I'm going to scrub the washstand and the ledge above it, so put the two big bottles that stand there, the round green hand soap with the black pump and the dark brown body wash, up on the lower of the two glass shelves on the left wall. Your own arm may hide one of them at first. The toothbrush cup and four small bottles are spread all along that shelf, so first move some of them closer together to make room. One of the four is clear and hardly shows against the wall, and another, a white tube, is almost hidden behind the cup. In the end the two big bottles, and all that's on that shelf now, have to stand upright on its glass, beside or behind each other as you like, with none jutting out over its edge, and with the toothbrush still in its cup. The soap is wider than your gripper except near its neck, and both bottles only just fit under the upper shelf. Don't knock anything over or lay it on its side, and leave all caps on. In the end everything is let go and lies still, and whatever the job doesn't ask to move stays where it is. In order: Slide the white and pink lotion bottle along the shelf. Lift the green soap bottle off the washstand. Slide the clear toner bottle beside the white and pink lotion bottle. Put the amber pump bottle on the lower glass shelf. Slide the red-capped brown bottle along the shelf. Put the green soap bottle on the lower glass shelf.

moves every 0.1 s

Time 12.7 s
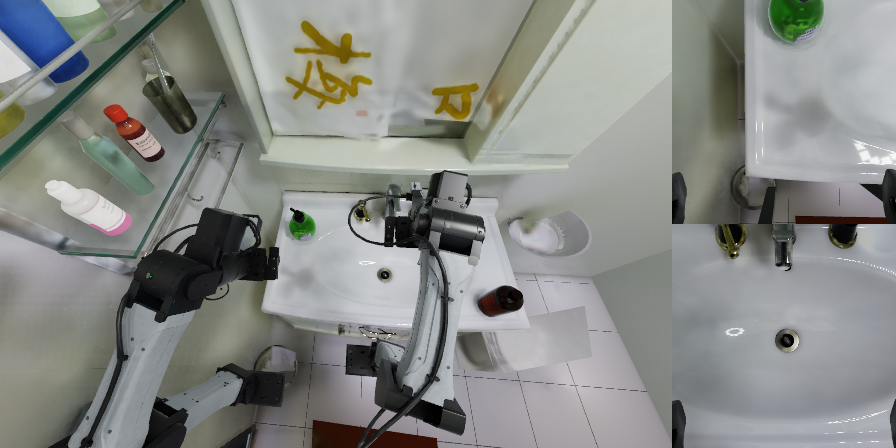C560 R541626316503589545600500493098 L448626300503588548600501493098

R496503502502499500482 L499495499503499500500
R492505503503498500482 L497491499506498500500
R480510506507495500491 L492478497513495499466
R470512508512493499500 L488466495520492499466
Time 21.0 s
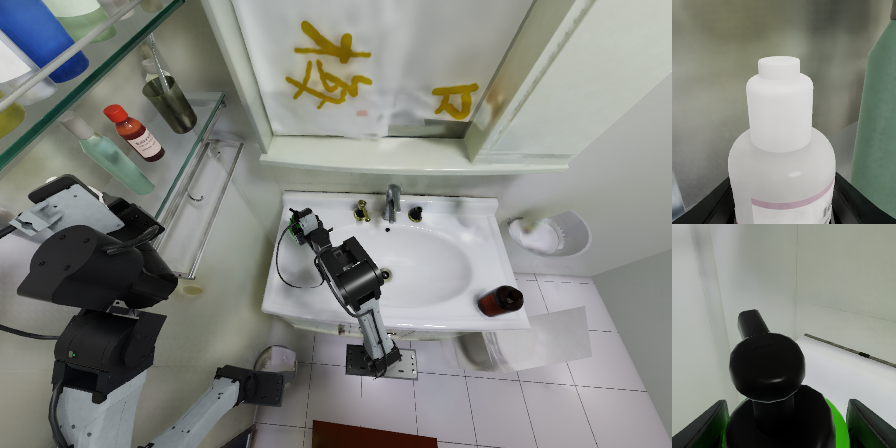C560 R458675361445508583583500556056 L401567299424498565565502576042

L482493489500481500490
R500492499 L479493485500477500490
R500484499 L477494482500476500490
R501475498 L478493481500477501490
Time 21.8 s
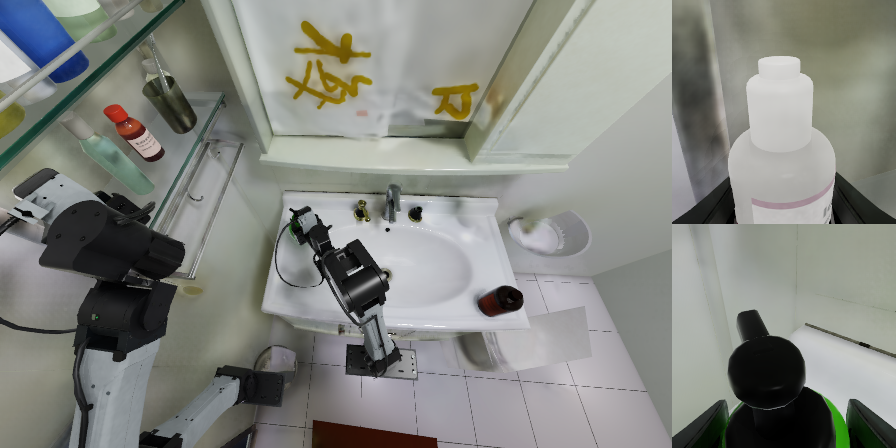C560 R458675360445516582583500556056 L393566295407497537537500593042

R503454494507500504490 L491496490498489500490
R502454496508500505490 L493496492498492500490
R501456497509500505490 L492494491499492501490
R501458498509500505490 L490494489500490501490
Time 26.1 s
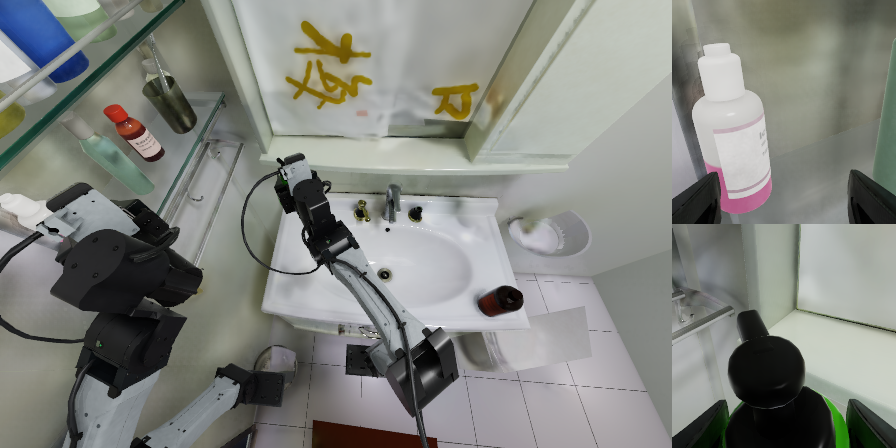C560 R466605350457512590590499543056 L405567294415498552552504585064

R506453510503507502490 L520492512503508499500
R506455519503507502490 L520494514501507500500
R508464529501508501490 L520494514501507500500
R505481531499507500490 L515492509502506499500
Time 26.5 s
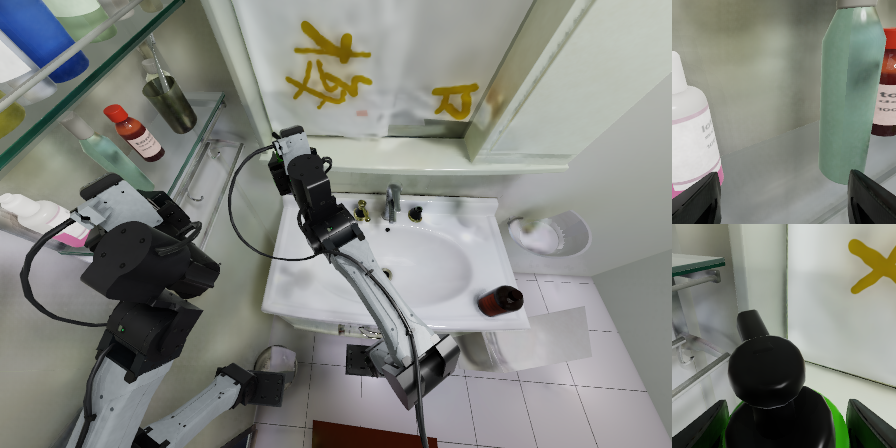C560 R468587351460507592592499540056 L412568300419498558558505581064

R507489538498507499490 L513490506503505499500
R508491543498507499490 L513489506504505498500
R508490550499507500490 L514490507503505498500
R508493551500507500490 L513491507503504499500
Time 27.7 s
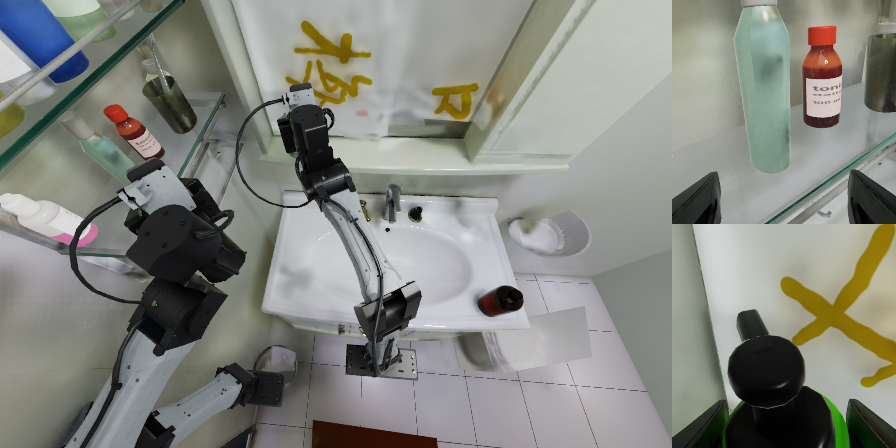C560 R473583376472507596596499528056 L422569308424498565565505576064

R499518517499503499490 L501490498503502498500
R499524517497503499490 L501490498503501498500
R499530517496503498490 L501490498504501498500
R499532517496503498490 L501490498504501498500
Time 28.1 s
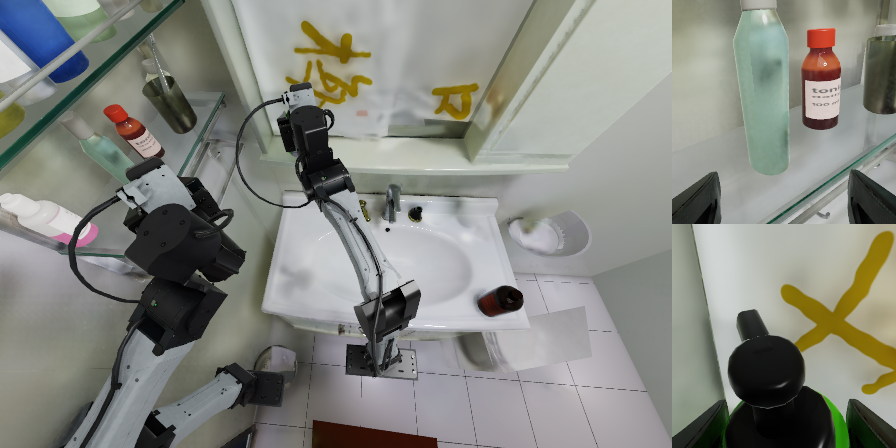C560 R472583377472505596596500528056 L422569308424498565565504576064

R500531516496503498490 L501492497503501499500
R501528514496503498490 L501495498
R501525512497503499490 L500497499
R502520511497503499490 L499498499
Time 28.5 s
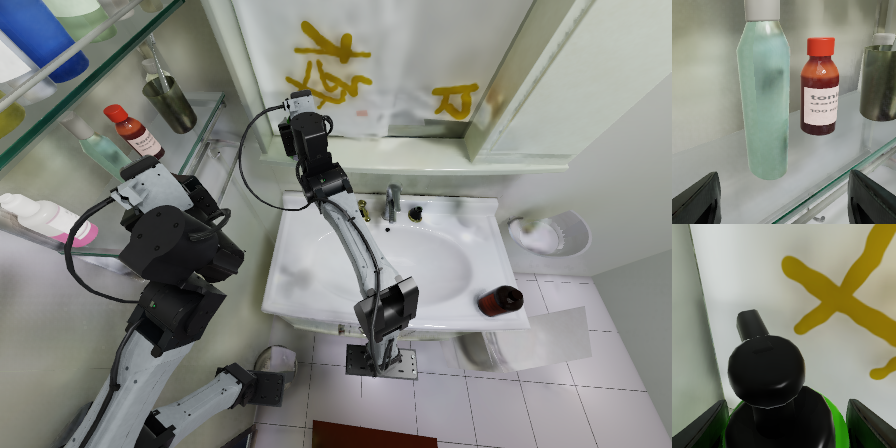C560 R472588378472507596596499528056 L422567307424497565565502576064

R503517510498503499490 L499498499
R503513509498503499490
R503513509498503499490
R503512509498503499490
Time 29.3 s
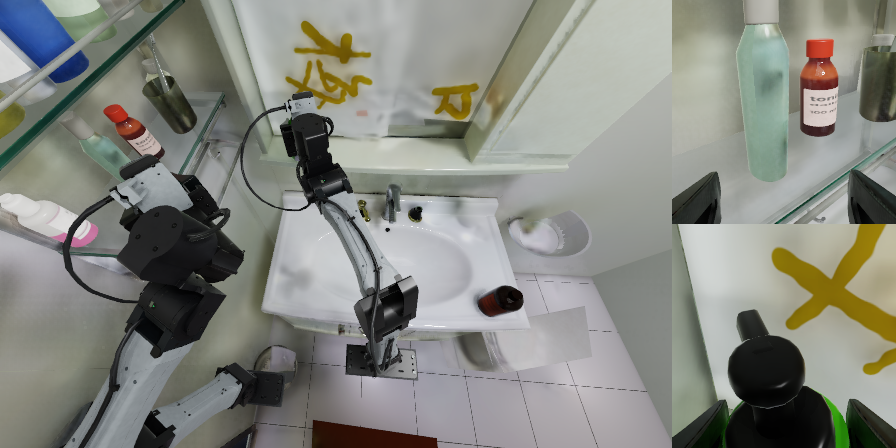C560 R473589379474507596597499526056 L422567307425497566566503575064

R498511506
R498508504
R498506503
R498506502
R498506502
R498505502
R498505502
R498505502
R498505502
R499505502
R499504501
R499504501
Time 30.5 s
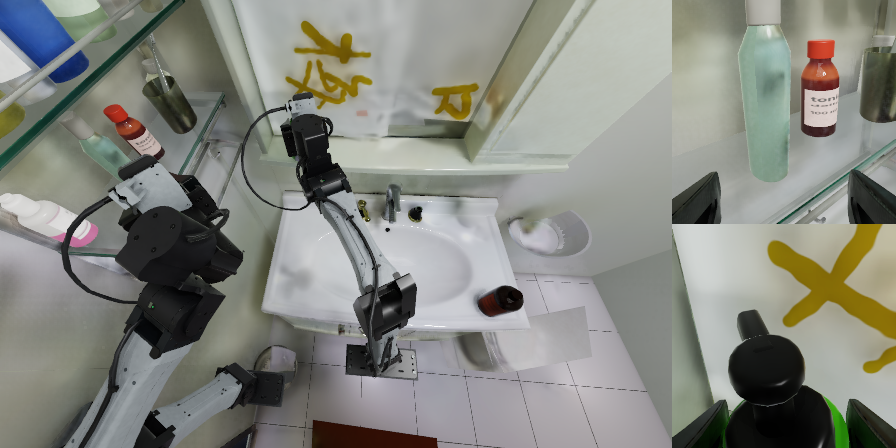C560 R473590380475507597597499525056 L422567307425497566566502575064

R499504501
R498504501
R499504501
R499504501
R499504501
R499504501
R499503501
R499503501
R499503501
R499503501
R499503501
R499503500
R499502500
R500503500
R500502500
R500503500
R500502500
R500502500
R500502500500500500522 L488500508500496500500
R500502500500500500522 L475500516499491500500
R500502500499500500518 L466500523499488500500
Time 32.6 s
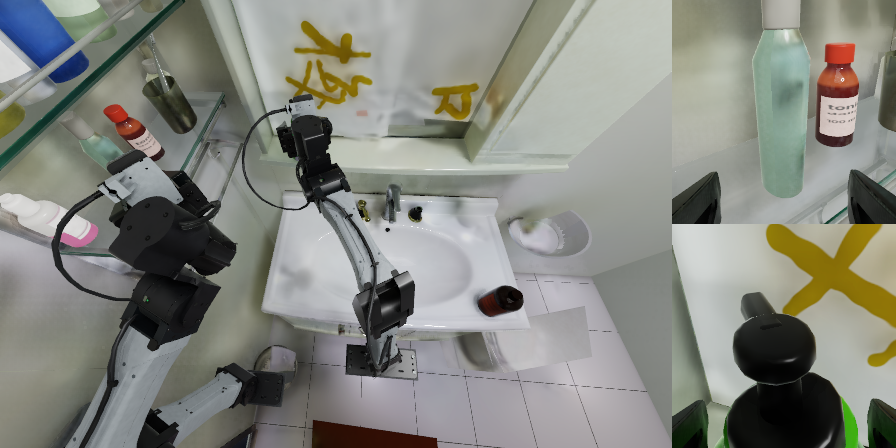C560 R472593381475510596597499525077 L416566309420497560560502580064

R501495497 L479502520500492499500
R502487495503500501500 L481503521500497500500
R502486495504500501500 L476501522500499499500
R505486486503500501500 L477499520
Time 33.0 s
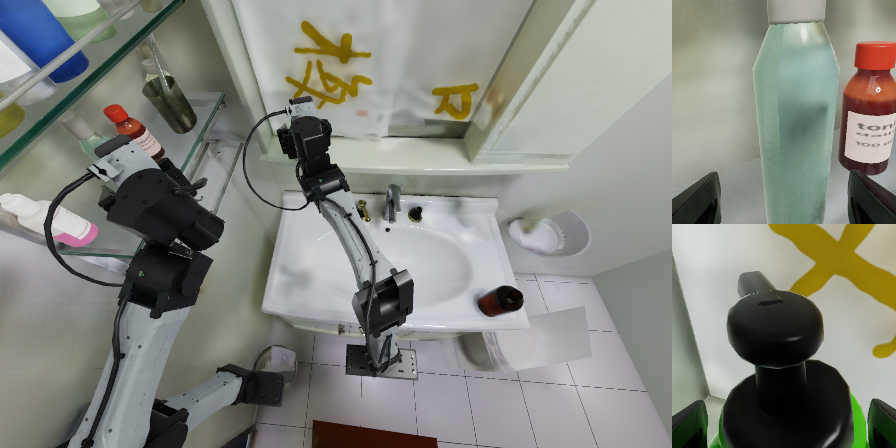C560 R472594382475511596597499525077 L407567314416498554554503584064

R508488476 L486500518
R512486463 L496502513
R514482454504500502500 L498502509
R513480452504500502500 L500502506
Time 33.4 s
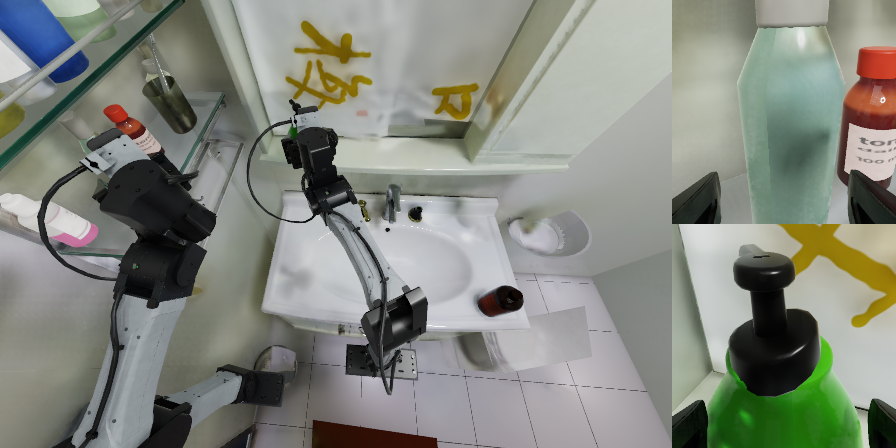C560 R476595374475512596597499525077 L405567317417498555555502583064

R516485453504501502521 L499502505
R519492456503502501521 L499502505
R521499460501503501510 L499502504
R525502464501504501500 L499502504499499500460
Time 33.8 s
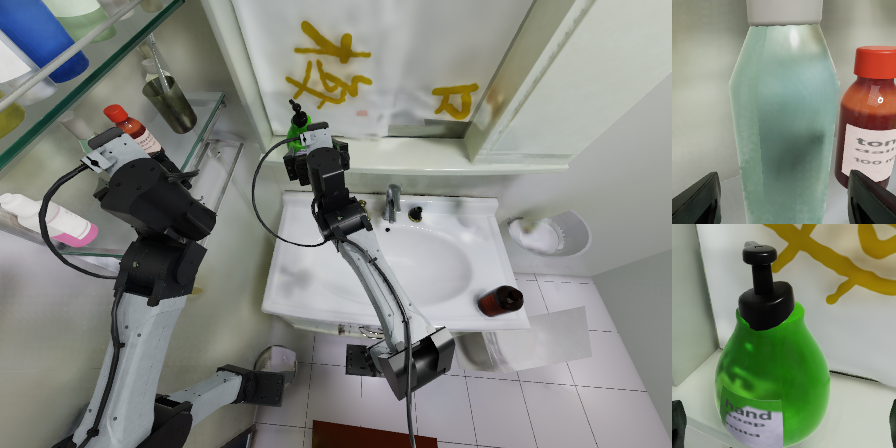C560 R482594359476511596597499524098 L405567318417498556556502583054

R528505466501504501500 L499501502500499500460
R531506469502504501500 L499500501500499500475
R534507472502504501500 L500500500500499500483
R536509474502504501500 L500500500500500500484
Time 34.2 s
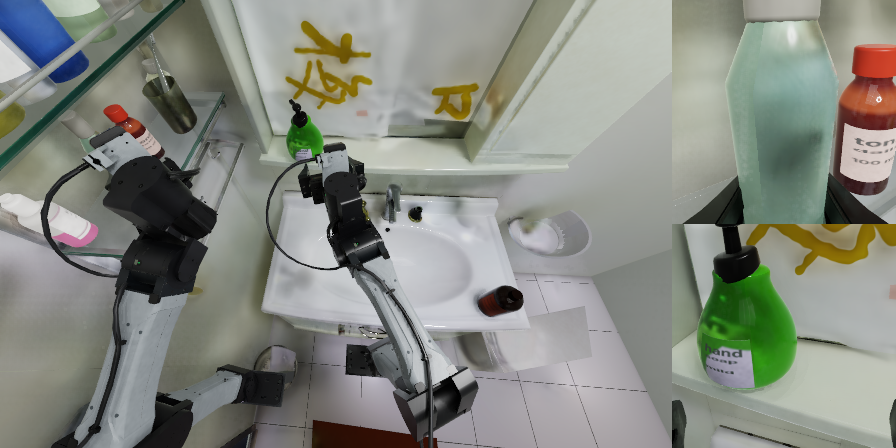C560 R492599349480511597598499520098 L405567318417498555555502583035

R533511476501504501500 L500500500500500500484
R531512477 L497497497500498500490
R530512477501502501500 L494493495500496500490
R531513477501502500500 L487493489500490500490
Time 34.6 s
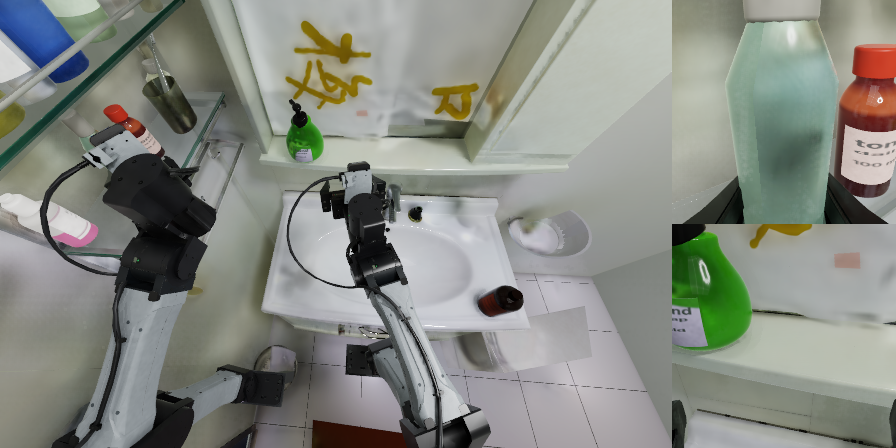C560 R504605342486512598599499514098 L404567319416499554554503584035

R530513477502502500500 L481494482501486500490
R529514479501502500500 L477495476501483500490
R529515480501501500500 L478496477501484501490
R529516480501501500500 L481497479500485501490
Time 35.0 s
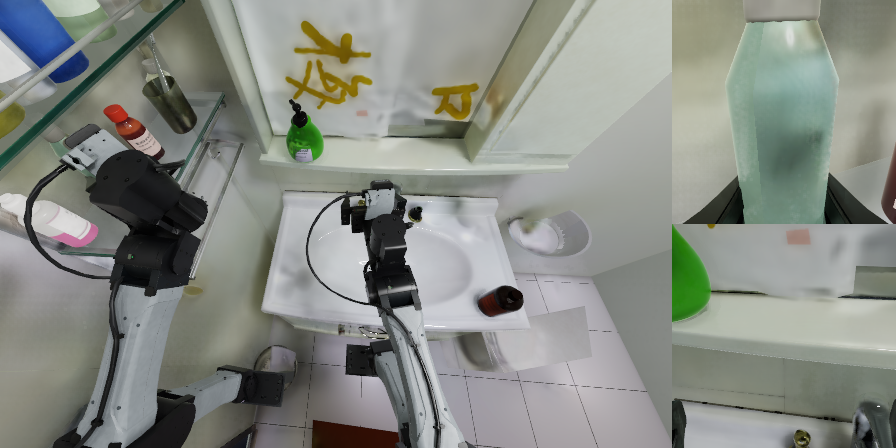C560 R516611335493512599600500508098 L397564314409497541541499591035

R527517480501501500500 L484501482497487501490
R525516481501501499500 L487504485495489501490
R526517481501501499500 L489505488496491501490
R526517482501501499500 L491505489496492501490
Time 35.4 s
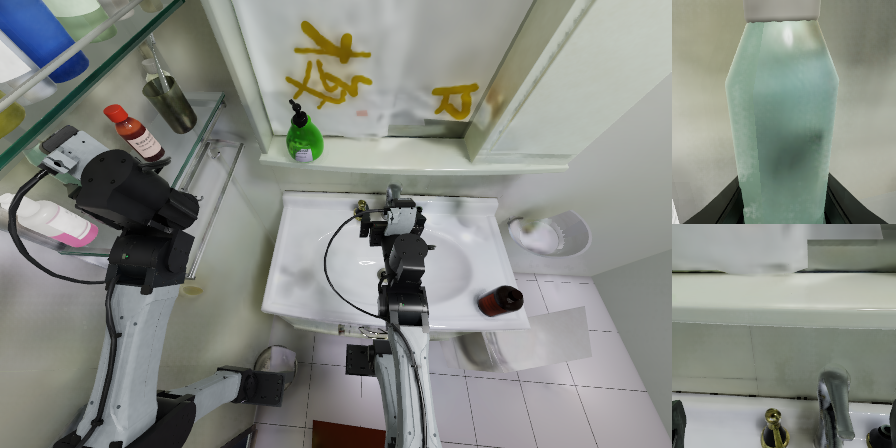C560 R528618329499512599600501501098 L393563310405497530530498595035

R525517481501501498500 L492508492495493501490
R524518481501500498500 L493509493495494501490
R523518482501500498500 L494509493495494500490
R522518482500500498500 L497509494495496500490
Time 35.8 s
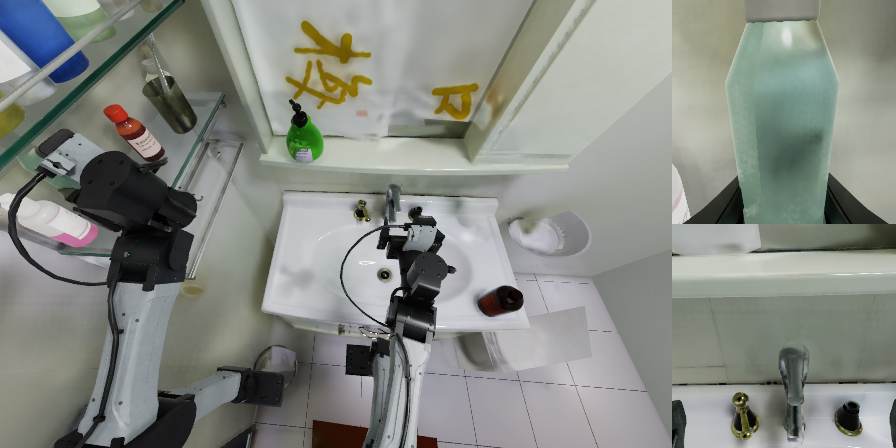C560 R540624323507512599600502493098 L391565308403497525525499597035

R521519482500500498500 L498509495496497500490
R521519482501500498500 L499509497497499500490
R520520481501500498500 L499509497
R520520480500500498500 L500507497
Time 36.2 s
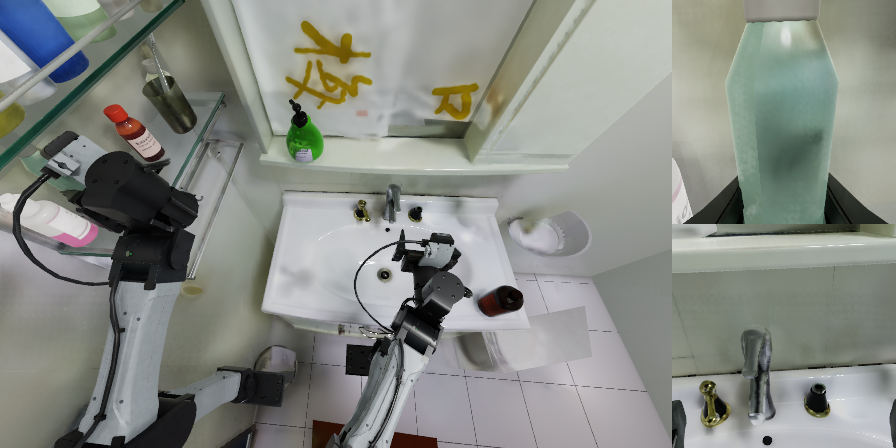C560 R551631316515512598599502485098 L390566308403498524524501597035

R519520481500500498500 L500505496
R519520481500500497500 L500504496
R518520480500500497500 L500504496
R518521481500500498500 L500504496
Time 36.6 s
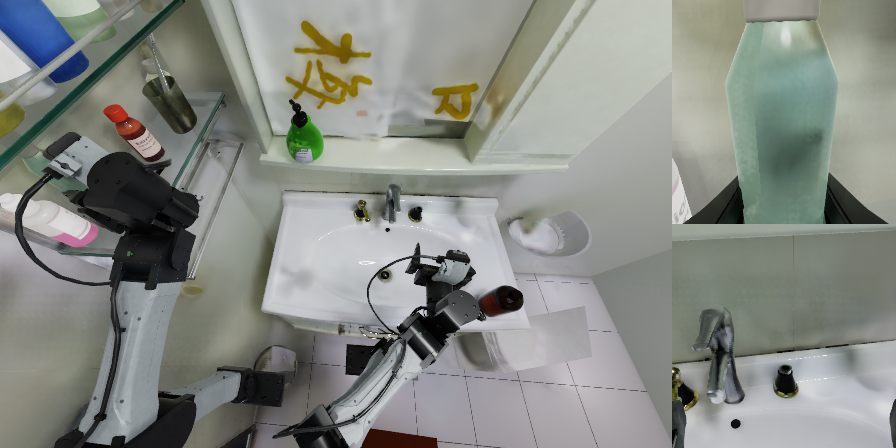C560 R561638309523512597597501477098 L390567308403498524524502597035

R517521480500500498500 L500503496
R518524480499500499500 L500501496
R518525480499500499500 L500500497
R517524480500500499500
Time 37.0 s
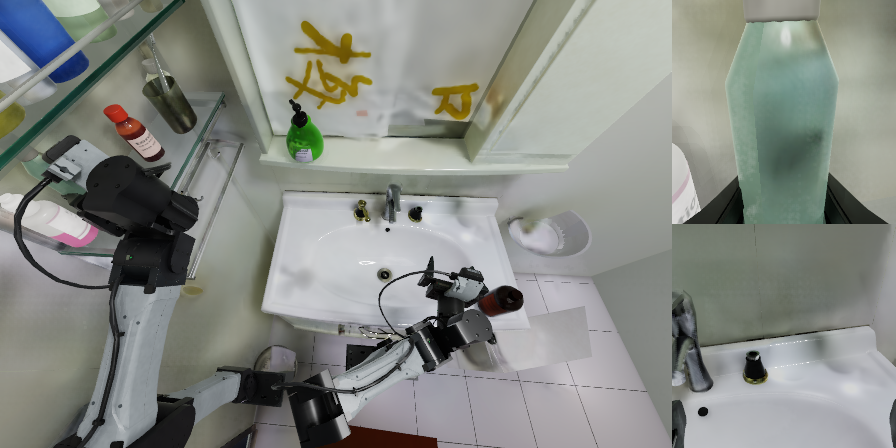C560 R571645301530511595595500470098 L390567307403498524523502597035

R517525479500500499500
R516525479499500500500
R516526478499500500500
R516524477500500499500
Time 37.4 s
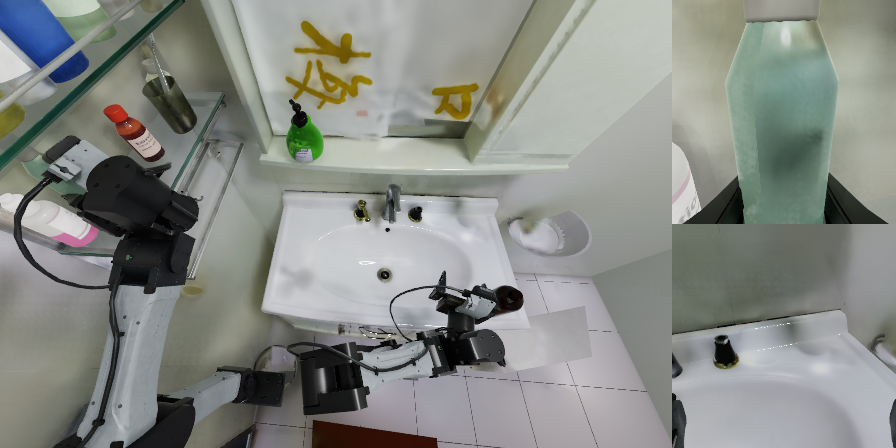C560 R580653293536512592593500463098 L390567307403498523523502597035

R515524478500500499500
R515525478500500499500
R515525477500500499500
R515524477500500499500
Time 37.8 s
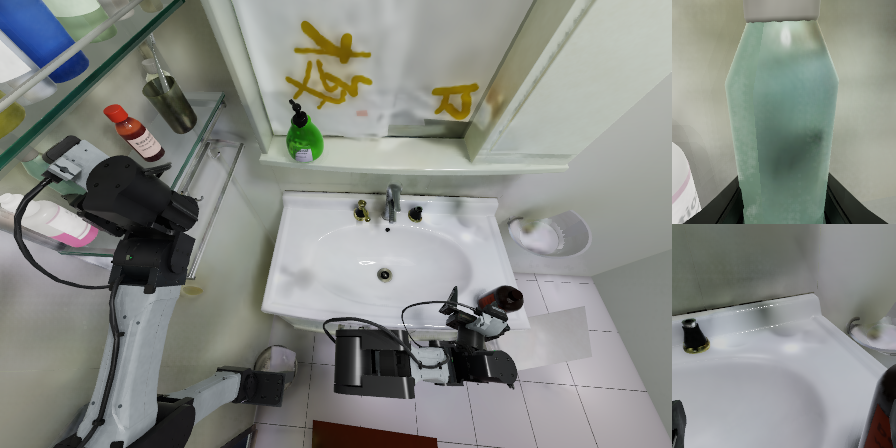C560 R588662284541513590591503458098 L390567307403498523523502597035

R514523477500500498500
R516521476500500497500
R517519476500500496500
R521516476500500494500
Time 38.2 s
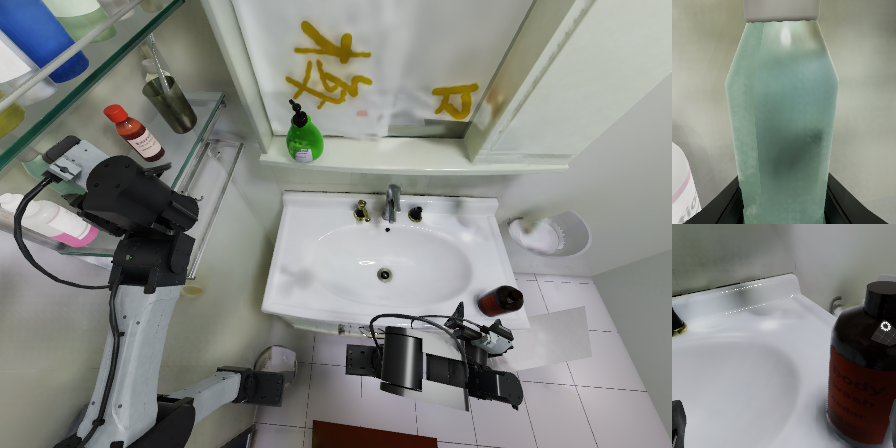C560 R594672275545514588588506454098 L390567307403498523523502597035

R523514476500500492500
R522515476500500494500
R522516478500500495500
R521514480500500494500
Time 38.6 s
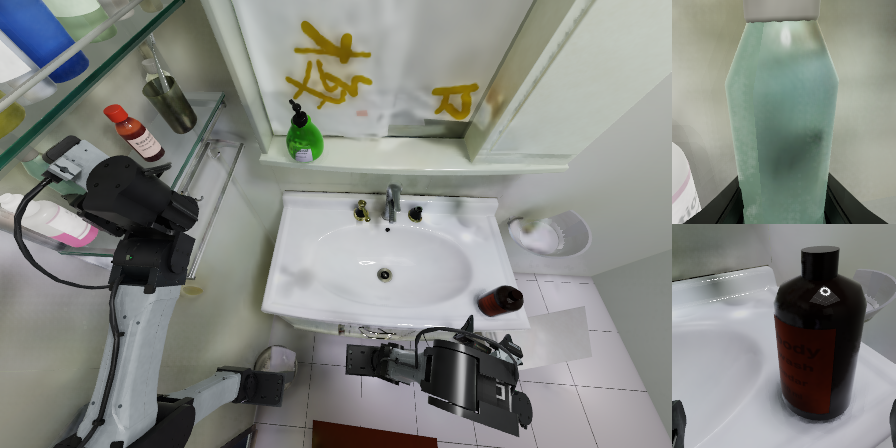C560 R602679267549513586587504450098 L390567307403498523523502597035

R516510485500499494500
R513509488500499496500
R512507491500499495500
R512506491500499495500
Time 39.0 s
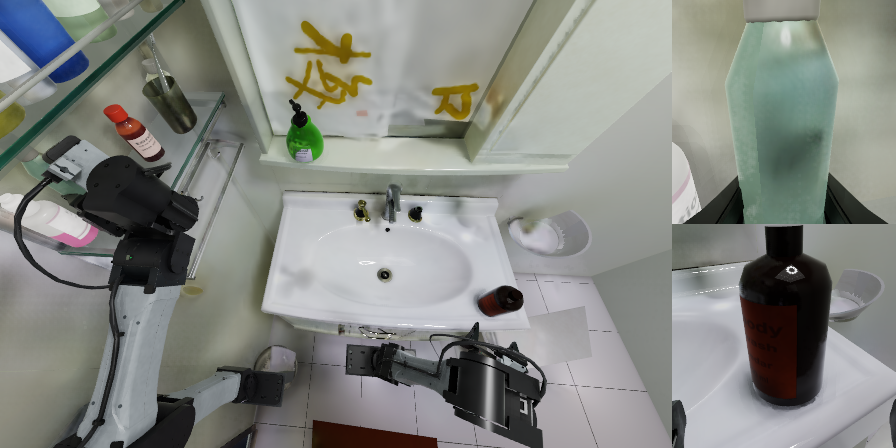C560 R606683263551511585586501449098 L390567307403498523523503597035

R509505493
R508503497
R509502500501499498500
R508504501
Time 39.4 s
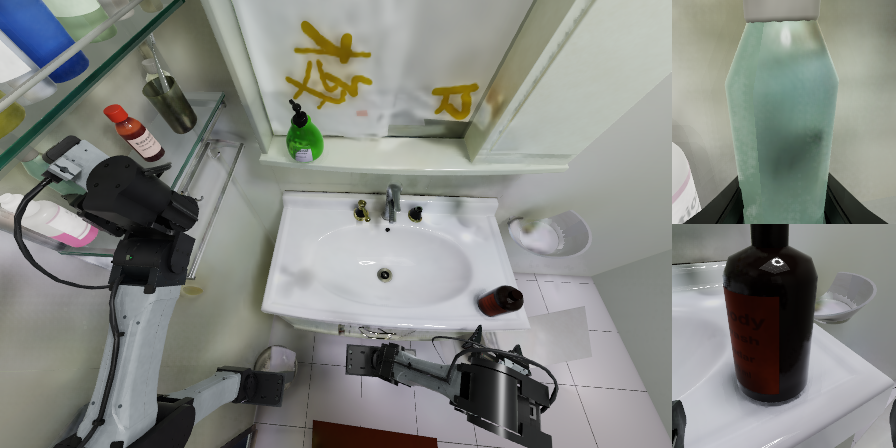C560 R609685262552510585586498448098 L390567307403498523523503597035

R508506502503500502500
R509505503502501502500
R508505503503501504500
R507504503502500504500
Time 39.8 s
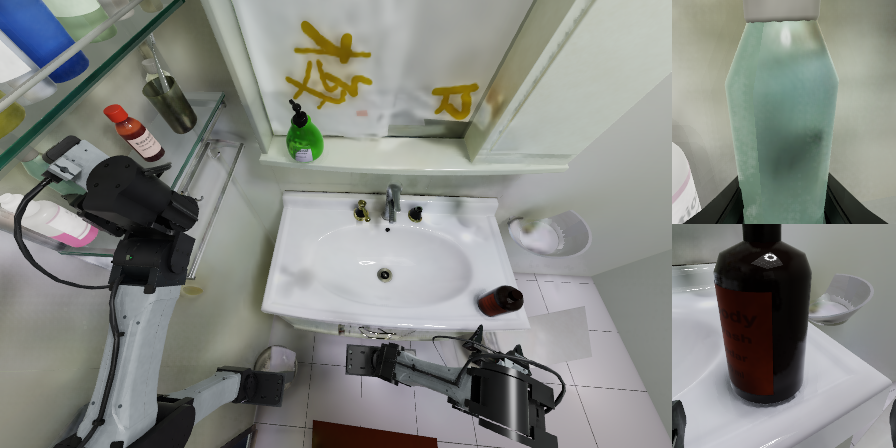C560 R610686262553509585585498447098 L390567307403498523523503597035

R506503502501500503500
R505502502
R504501501
R504501501
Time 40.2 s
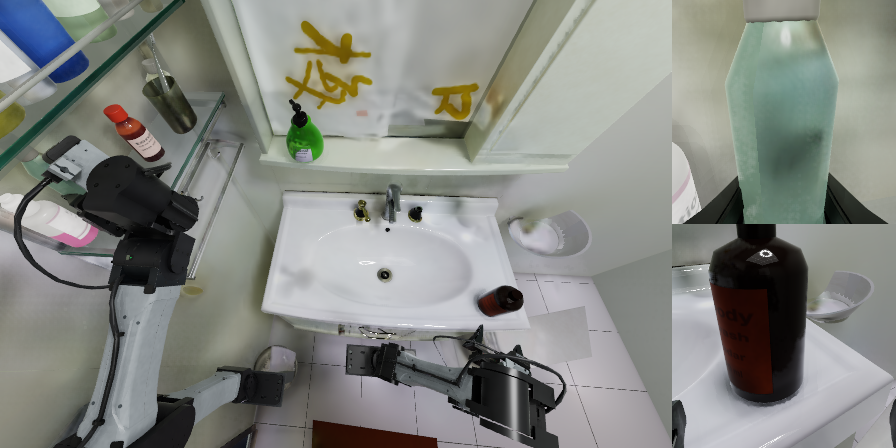C560 R610686262553509585585500447098 L390567307403498523523503597035

R504500501
R503500502
R502501501
hold
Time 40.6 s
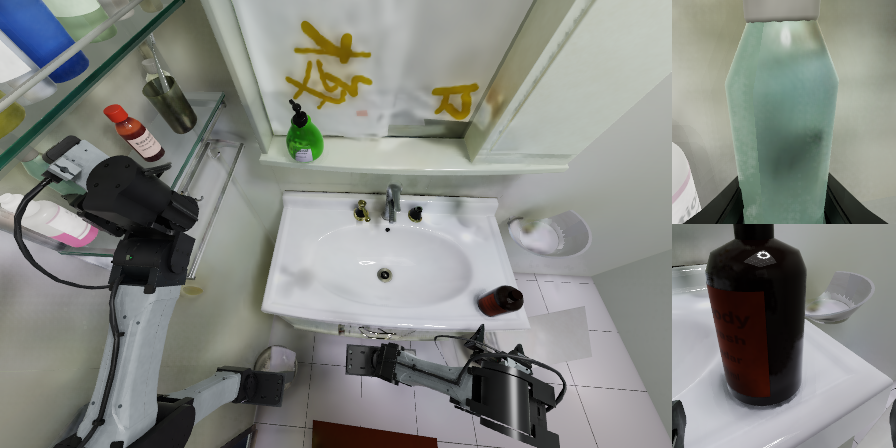C560 R611686263552509585585500448098 L390567307403498523523503597035

hold
hold
hold
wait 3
R504503510501495500500 L500500500500500501515
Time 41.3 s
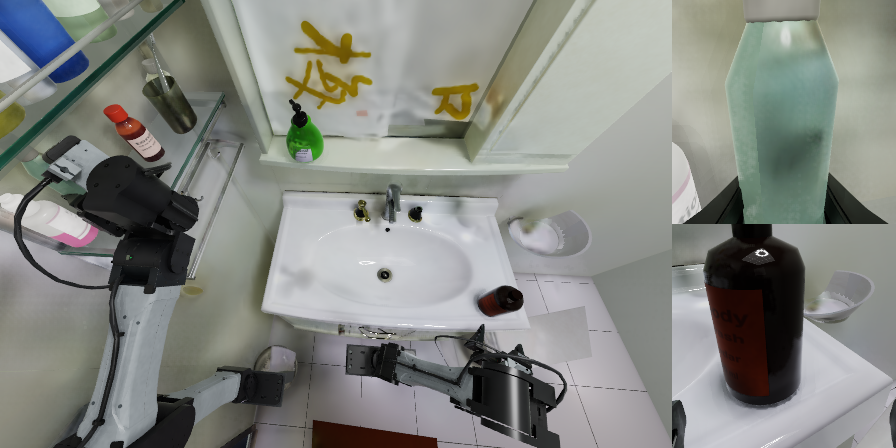C560 R612687263552509585585500448098 L390567307403498523523502597036

R507507520502491499500 L500500500500500501515
R510510532502486499500 L500501501499500501511
R510512537503483501500 L500502502
R509509536503483501500 L500503504
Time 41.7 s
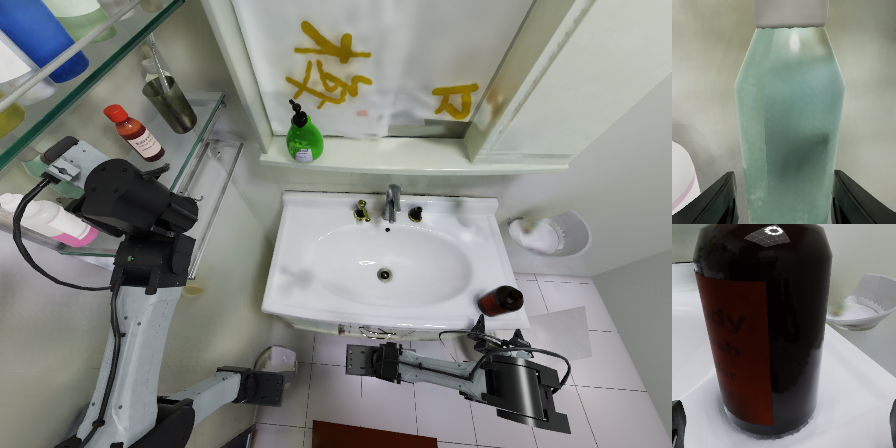C560 R616691273540507592592500460098 L390567307403497523523502597048

R506507534503485501500 L509502502499504500500
R504505532502486500500 L518500501499509500500
R502504530502488501500 L529499498500515500500
R501503528501489501500 L536497495503520499500
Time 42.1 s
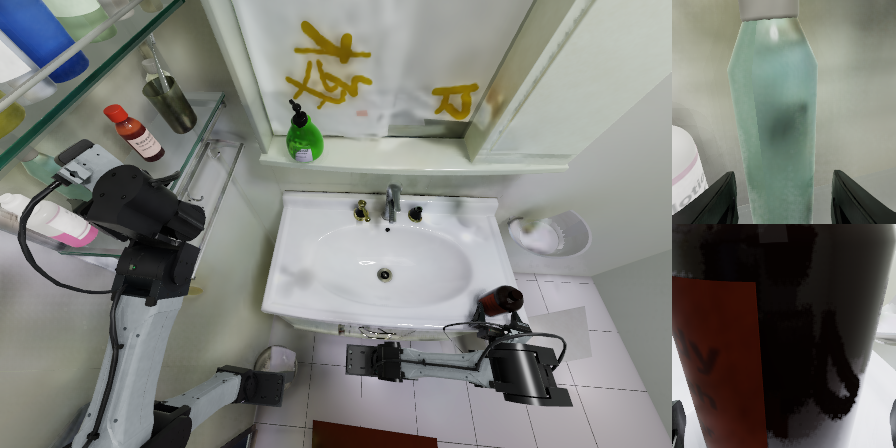C560 R619693284527506596596500473098 L396567306405498532532506594048

R499502522501492501500 L538494500504519499516
R499501517501493500500 L538492507505518499516
R498501509501496500500 L536494518503517499508
R498500504 L535493525502518500500
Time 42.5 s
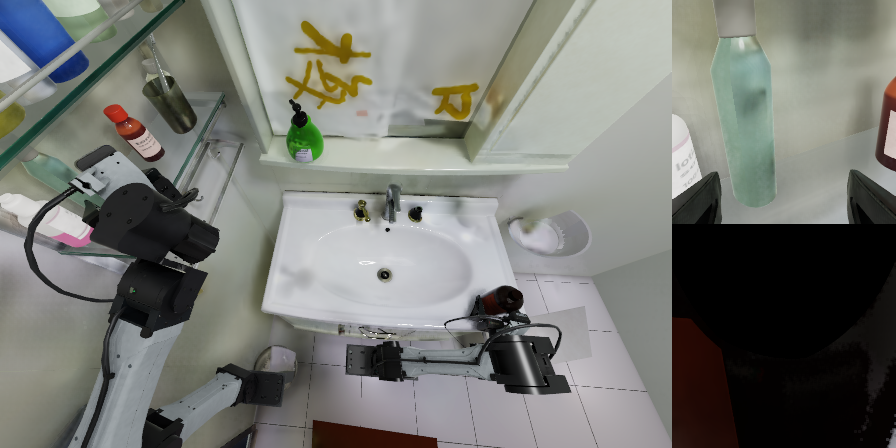C560 R620694289521505598598500479098 L408566306413498549549505587064

R497500502 L529492528503520500500
R497500501 L524491529505522499500
R497501501 L517493527505523498500
R497501501 L513494527506523497500
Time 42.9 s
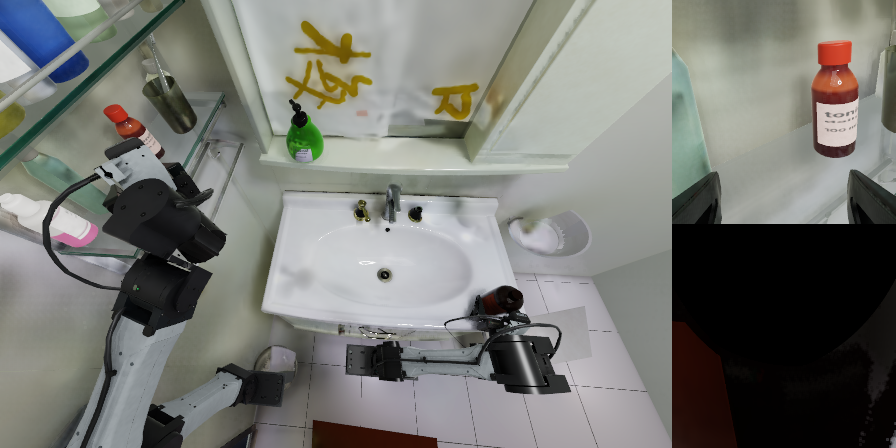C560 R620693289521505598598500479098 L414566314424498566565508575064

R497500501500498501460 L507495524506520496500
R497501501500498501460 L503495519506518496500
R497500501500499501476 L501496516505516496500
R497500501500499501478 L501497513504515496500
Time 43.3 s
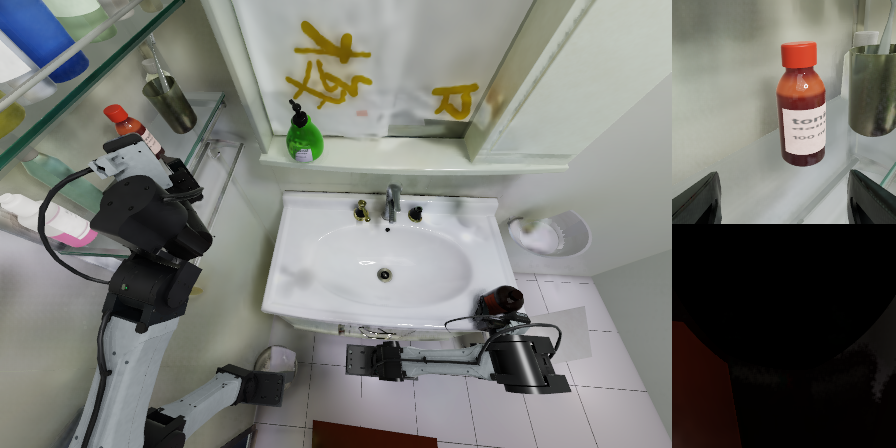C560 R620693289520505598598500480075 L413567319435498576576506565064

R497501501500499501478 L499499514503514497500
R497500501500499500478 L498500516503515497500
R497491501 L500501513502512497500
R498483500 L505501509502509497500
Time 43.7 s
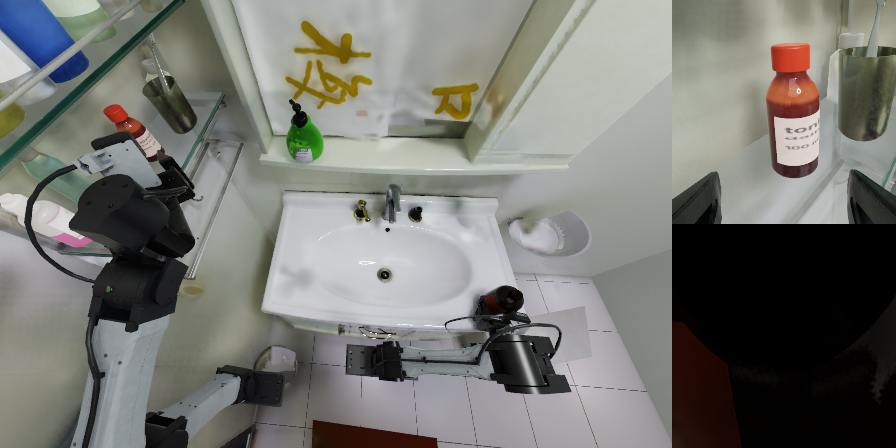C560 R620693289520505598598501480075 L411567323443499582582504557064

R497477499 L506501506502506498500
R497473499 L503500504502503498500
R499470498500499496490 L502500503502502498500
R501468498500499493490 L501499502
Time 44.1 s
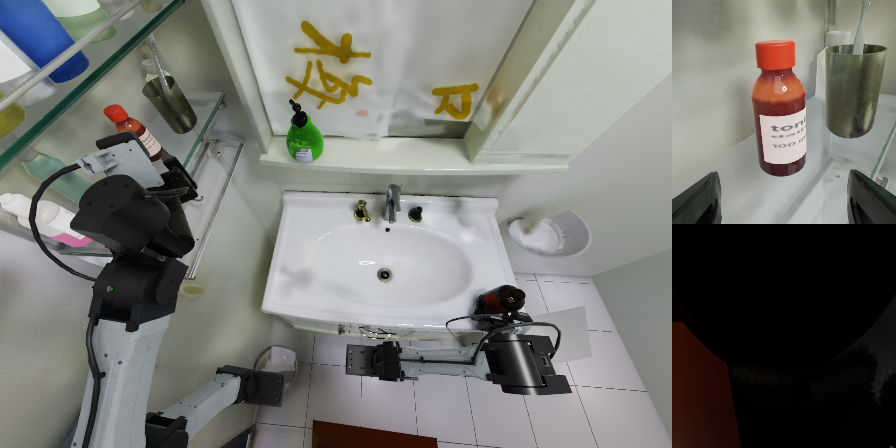C560 R618692289520508598597510480075 L413567323446499584584503554064

R503469498500500490490
R503469497500500488490
R503470495500500489490
R504468494500499489490
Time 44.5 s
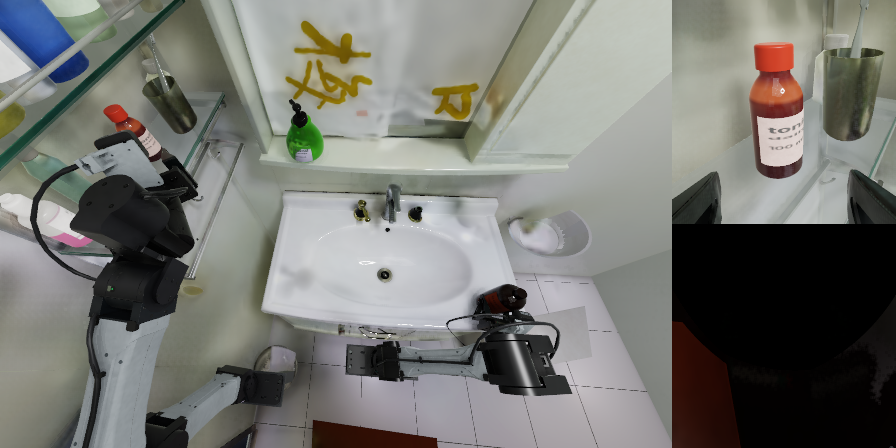C560 R618690289519508598597512480075 L413567324446499584584501554064

R504467494500499489490
R504468494500499487490
R504470494500500487490
R504473495501500488490
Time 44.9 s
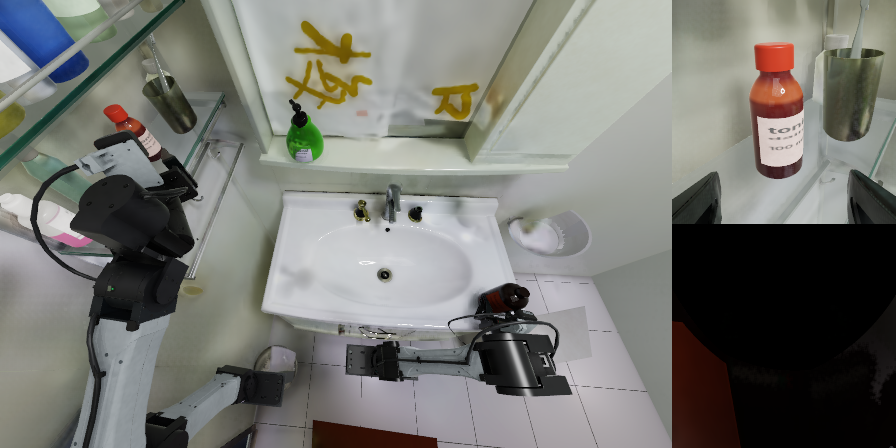C560 R618687289519508598598510480075 L413567324446498584584501554064

R503475495501500488490
R503477495500500491490
R503481495500500493490
R504479495500500491490
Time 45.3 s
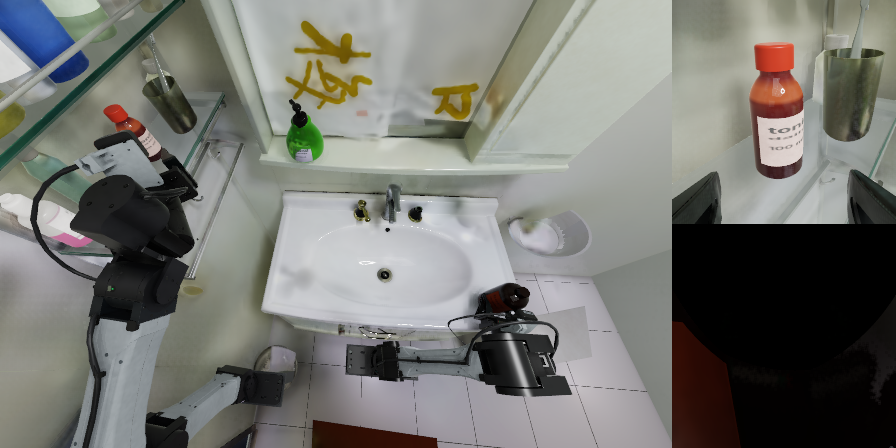C560 R618686289519507598598509481075 L413567324446498584584501554064

R504479495500500489490
R503486496500500493490
R502494498500500497490
R502499499
